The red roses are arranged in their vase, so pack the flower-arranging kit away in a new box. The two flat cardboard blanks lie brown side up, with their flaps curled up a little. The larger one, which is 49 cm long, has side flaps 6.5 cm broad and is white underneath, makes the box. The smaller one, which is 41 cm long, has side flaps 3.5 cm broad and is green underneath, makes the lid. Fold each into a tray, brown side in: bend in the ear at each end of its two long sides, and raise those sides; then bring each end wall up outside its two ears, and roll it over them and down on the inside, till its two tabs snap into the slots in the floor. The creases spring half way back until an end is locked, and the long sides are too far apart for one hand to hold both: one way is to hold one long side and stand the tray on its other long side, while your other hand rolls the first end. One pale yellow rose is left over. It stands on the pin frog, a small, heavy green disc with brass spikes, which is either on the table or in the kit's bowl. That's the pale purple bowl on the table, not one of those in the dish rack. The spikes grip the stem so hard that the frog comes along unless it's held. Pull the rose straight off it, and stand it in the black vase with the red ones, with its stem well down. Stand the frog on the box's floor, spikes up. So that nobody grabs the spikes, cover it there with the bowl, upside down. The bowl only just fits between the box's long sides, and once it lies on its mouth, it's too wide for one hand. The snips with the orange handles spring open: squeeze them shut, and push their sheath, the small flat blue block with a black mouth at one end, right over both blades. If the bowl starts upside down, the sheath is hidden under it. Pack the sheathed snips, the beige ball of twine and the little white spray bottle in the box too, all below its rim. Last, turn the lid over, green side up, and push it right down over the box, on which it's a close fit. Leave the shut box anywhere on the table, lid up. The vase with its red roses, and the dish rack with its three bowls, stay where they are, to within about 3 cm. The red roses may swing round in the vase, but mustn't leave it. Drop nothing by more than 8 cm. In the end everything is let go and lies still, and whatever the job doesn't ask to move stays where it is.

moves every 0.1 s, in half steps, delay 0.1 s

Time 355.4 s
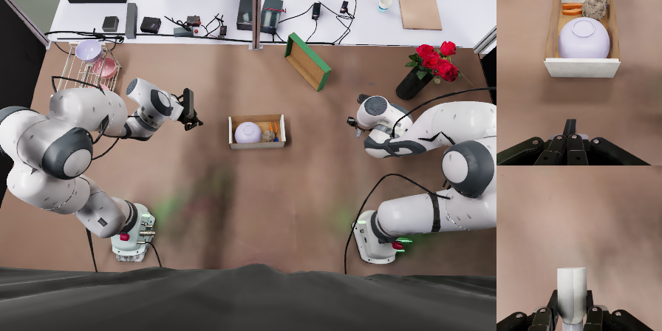C571 R624781392526593524591485460031e632638299 L443775396553585503504500400000e382640314

R428488506497492496490
R424492508497492498490
R414496511497490498490
R432500508497494498490
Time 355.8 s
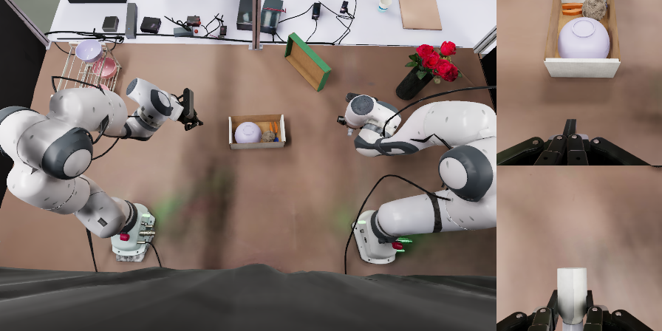C571 R614779394527593526592483466031e629638299 L443775396553585503504500400000e382640314

R427502507495492497490
R423502510494492499490
R411498512494490499490
R431500509494492499490
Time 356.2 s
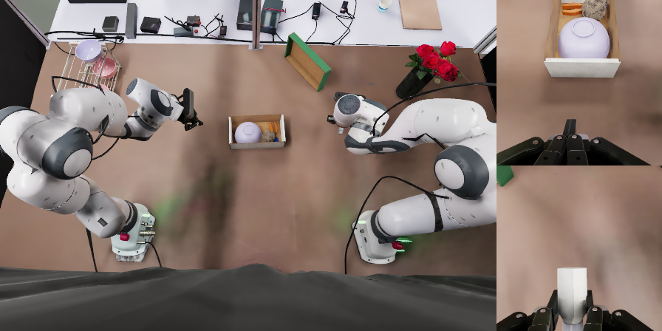C571 R603778395527592527594481470031e627638302 L443775396553585503504500400000e382640314

R427500507494492499490
R423500507494490499490
R410498509494488499490
R430498507494492499490
